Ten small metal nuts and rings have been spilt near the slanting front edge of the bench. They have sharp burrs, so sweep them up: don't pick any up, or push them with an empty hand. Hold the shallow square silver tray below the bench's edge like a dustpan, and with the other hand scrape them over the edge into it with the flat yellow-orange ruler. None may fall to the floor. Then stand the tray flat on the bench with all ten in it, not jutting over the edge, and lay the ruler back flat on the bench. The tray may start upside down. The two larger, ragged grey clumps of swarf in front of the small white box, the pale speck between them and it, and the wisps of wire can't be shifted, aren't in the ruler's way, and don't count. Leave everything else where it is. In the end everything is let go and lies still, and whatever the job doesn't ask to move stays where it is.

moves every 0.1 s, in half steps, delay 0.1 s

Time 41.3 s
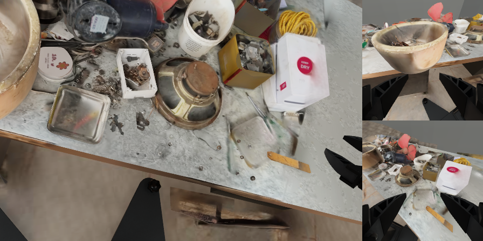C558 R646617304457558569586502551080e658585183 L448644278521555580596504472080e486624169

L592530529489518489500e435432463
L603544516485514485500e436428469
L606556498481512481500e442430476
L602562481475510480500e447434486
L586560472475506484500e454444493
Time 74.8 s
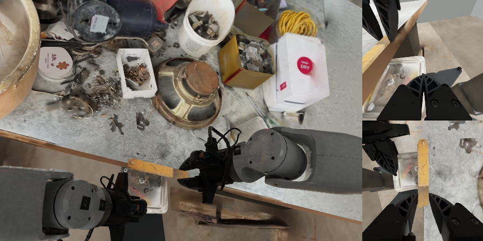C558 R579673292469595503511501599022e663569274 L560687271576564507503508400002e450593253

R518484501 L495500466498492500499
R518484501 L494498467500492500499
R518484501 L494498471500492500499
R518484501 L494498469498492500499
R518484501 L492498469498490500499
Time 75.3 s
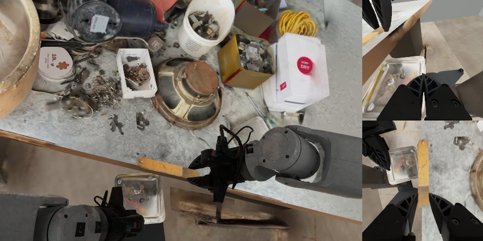C558 R584669292469595503511501599022e667569267 L559687264575564514511508401002e447594248

R522490504 L495490480498490500499
R526496504502502500490 L497482490500490500499
R528500506 L496476498500488498499
R528498504e514502471 L496476496500488498499
R528498506 L496478496500490500499
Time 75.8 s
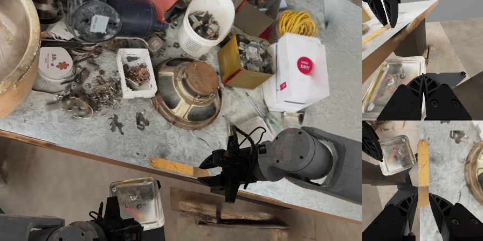C558 R590668293469595503511500599022e672570259 L557683261574564521521508403002e444594243

R528500506 L496476496498490500499
R522500506 L496482498498492500499
R521498508 L498480500500492500499
R523498508500502502490 L498476502500488500499
R525498508 L498474502500488498499
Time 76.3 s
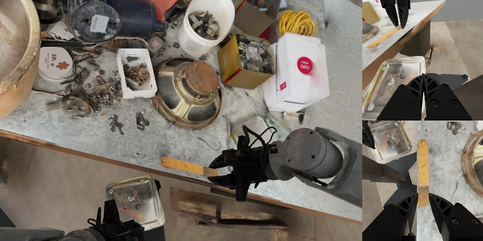C558 R597668294469595503511500599022e675573251 L556678260571564527529508405002e442593239

R528498506 L498474504500490498499
R527498508 L496474504500490500499
R527498510 L498472504500488500499
R521498510 L500478504500490500499
R520498507 L497484508500492498499
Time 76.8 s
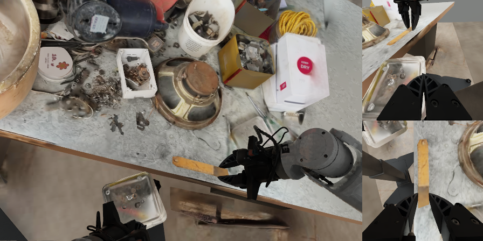C558 R604668295469595503512500599022e677578242 L555672261568564534539508408002e440591235

R524498506 L495486514500490498499
R527498508500502500490 L493486516500488500499
R529498508 L495486514500490500499
R529498508 L495488516500490500499
R530500506 L493488516500488500499
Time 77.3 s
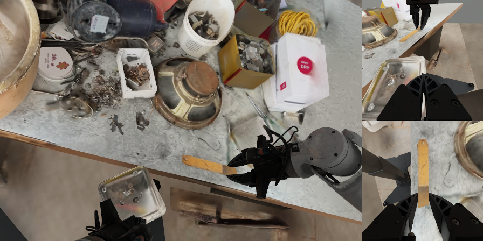C558 R611668296469595503512501599022e677581237 L554668264565564540547508412002e439591233

R524500506 L495488512500490498499
R522498506 L495494516500492498499
R526498506500502500490 L492498521500490500499
R530498506 L490498525502488500499
R530498506 L492500525502490500499
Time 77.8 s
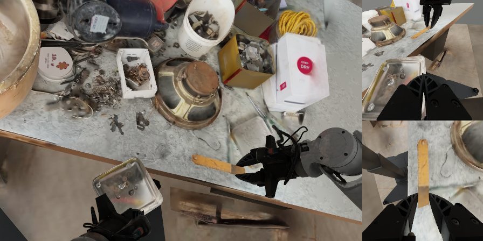C558 R617668298469595503513501599022e677583232 L552667268561564546555508417002e439591232

R529500508 L492500525500490500499
R529500508 L492498525500488500499
R524498506 L495498520500492498499
R524498506 L495500520500492498499
R528500506 L490500525500490500499
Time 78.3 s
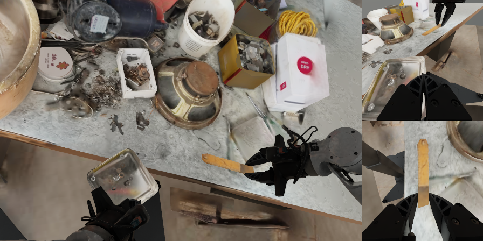C558 R624668299469595503513501599022e677584229 L550667273557564552562508422002e440592233

R532500506 L492498525502490500499
R530498506500502500490 L492498525502488500499
R530498506 L492500525500488500499
R530498506 L492500525500490498499
R524500506 L494498522500492498499
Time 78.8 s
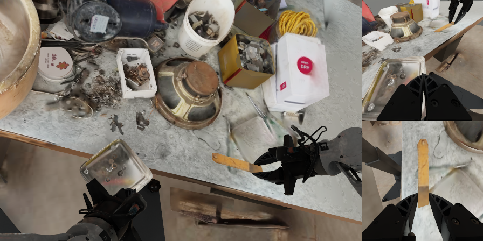C558 R631668300469595503513501599022e677585227 L547667279551564557570508429002e440594234

R524500506 L492500521500490500499
R528498504 L492498523502490500499
R532498506 L492498525502490500499
R532498506502502500490 L492500525500488500499
R532500506 L492498525500488498499
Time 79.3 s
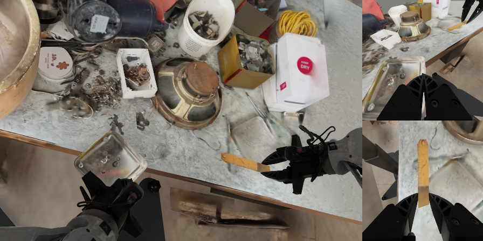C558 R638668301469595504514501599022e677585226 L544667284545565562576508436002e441595235

R530500506e502490500 L492498525500490498499
R524498506e502490504 L494500522502492500499
R524496506 L494498522502492500499
R526498506 L494498524500490498499
R529498508500502500490 L490498527500488498499
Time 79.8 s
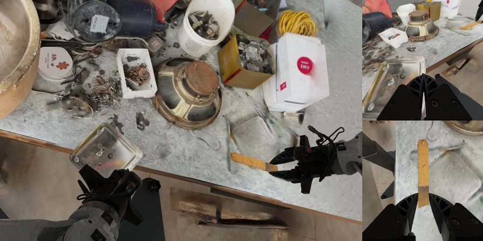C558 R645668302468595504514500599022e677584225 L542667289540564565581508442002e442596237

R530498506 L492500525500488500499
R527498508 L492498525502490500499
R527498508 L494498526502490498499
R521496508 L492500521500490500499
R521494510 L494498522500492500499
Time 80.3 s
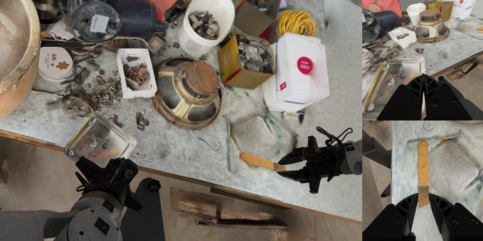C558 R652669303469595504515500599022e677584225 L540667295533564569587508451002e444598238

R525496510 L492498525500490500499
R527496510 L490498527502488500499
R527496508e503484510 L494498528502490498499
R527496510e503484512 L492500525500490498499
R529498508500502498490 L490498527500488500499
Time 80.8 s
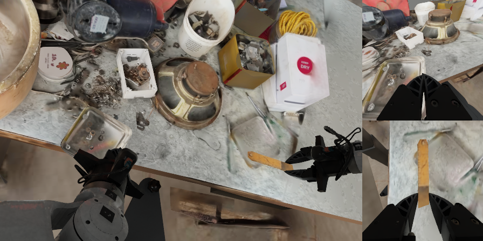C558 R659668305468595505515500599022e677582227 L537667301527564572591508459002e445599241

R521496508 L494498522500490500499
R522496506 L496496522502492498499
R525496508 L492498523502490498499
R527496510 L490498525500488500499
R527496510 L492498525500488500499
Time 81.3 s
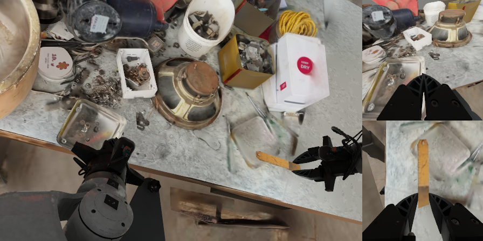C558 R666668305469595505516500599022e677581228 L535667306520564574594508468002e447601243

R525498508 L494498528502490500499
R523498508 L492500523502490500499
R521498508e501486516 L492498521500490498499
R518500507e501486516 L497502520500492498499
R518504505 L496504522502492500499
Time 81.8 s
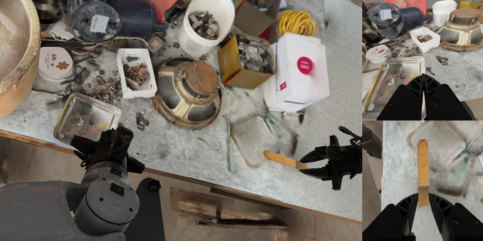C558 R672668307469595505516500599022e677580231 L533667311513564575597508476002e449603245

R514504507 L497508518500494500499
R512506505 L497506516500494498499
R510506505 L497506516500494498499
R510504503 L497506514
R508504503 L497504514502496500499
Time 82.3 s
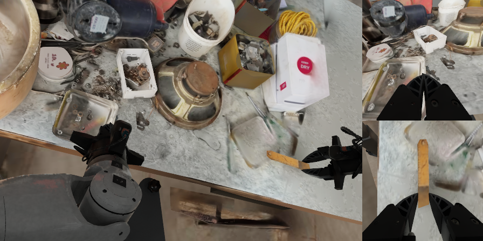C558 R676670308469595505516500599022e678579233 L531669315509564576598508481002e451604246

R508504505 L497502512502494500499
R506502504 L499502510
R506502504 L499502510500496498499
R504502504500502502490 L499504510
R504502502 L499502510
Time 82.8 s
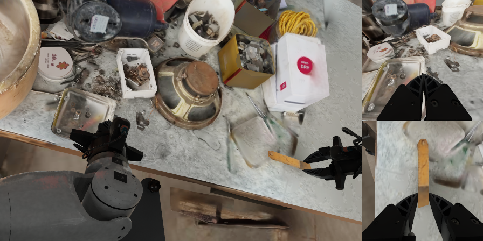C558 R678671308469595505517500599022e678578235 L531670317507564576598508484002e452605247

R504502502 L499502510500496500499
R504502504 L499502510
R504502504 L501502508
R502504504 L500504506
R500504502 L500504506
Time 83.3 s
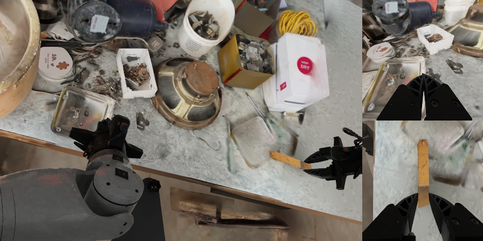C558 R679672308469595505517500598022e677578236 L530671318505564576599508486002e453606248

R498504502 L500504504
R498506502 L502506502
R498506502 L502508502
R498504502 L502506502
R498500504
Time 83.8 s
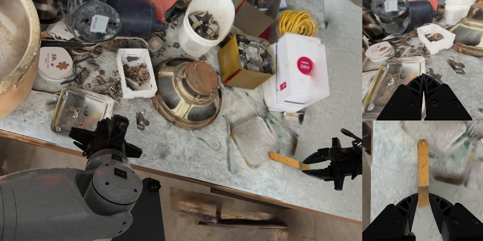C558 R679673308469595505517501598022e677578237 L530672319505564577599508486002e454606248

hold
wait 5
R500500500500500500527 L500502498500500500521
R500500500500500500527 L500502498500500500521
R500500500500500500521 L498500500500498500514
hold
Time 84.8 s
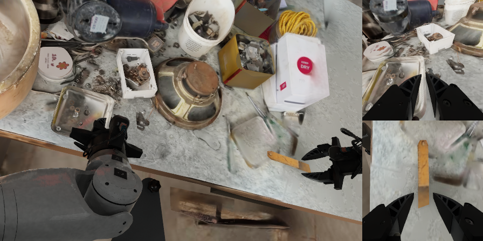C558 R679673308468595505517500599045e677578237 L531673319506564577599508486020e454606248

hold
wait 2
R502488500 L498488500
R504476500 L498478500
R504468502 L502470502
R504468502 L502466506
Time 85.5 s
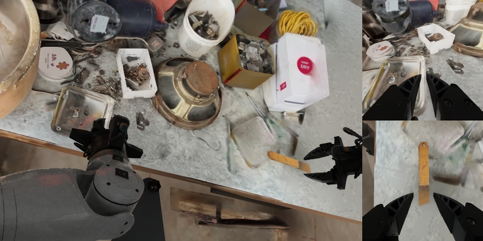C558 R679670308469595504517501599047e677578236 L530671318505565576599508487021e454606248

R504474502 L502470504
R506480500 L504470500502502500523
R510482499 L506470494502502500523
R512482499 L508466495502500500512
R512482501 L511466493
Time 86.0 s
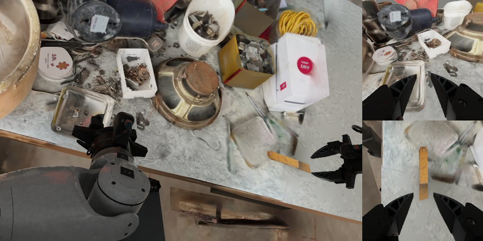C558 R681665308468595505517501599047e678579234 L531665317505565576599508487043e453604249

R512482499 L513466493
R512482499 L513466493
R514482499 L513466493
R510488501e502488500 L510474497
R506494500e502488500 L506486500
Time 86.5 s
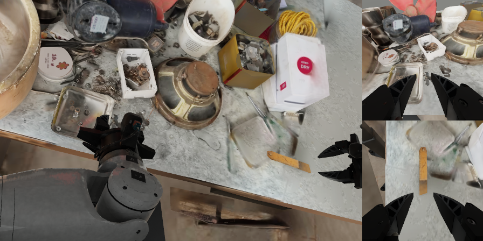C558 R683661308468595505517501599047e678579233 L533659315504565576599508488043e453604250

L502492502
L502494502
L502494504
L502494504
L502494502
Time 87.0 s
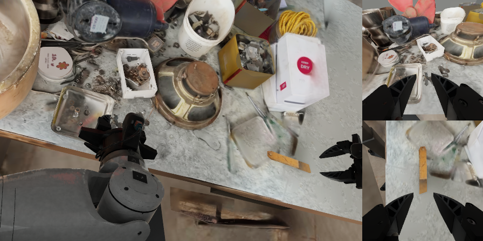C558 R684661307469595505517500599047e678577233 L533658314505565576599508487043e453604250

L502496502
L502496502
L502496502
L502496502
L502496502
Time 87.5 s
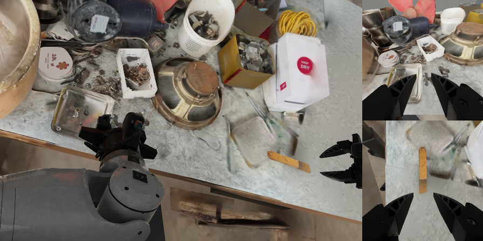C558 R684661308469595505517500599047e678577233 L533658315504564576599508487043e453604250

hold
hold
hold
hold
hold
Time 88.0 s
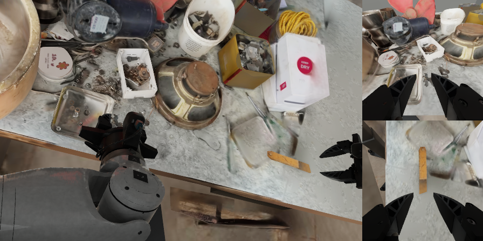C558 R684661308469595505517500599047e678577233 L533657315505564577599508487043e453604250

done
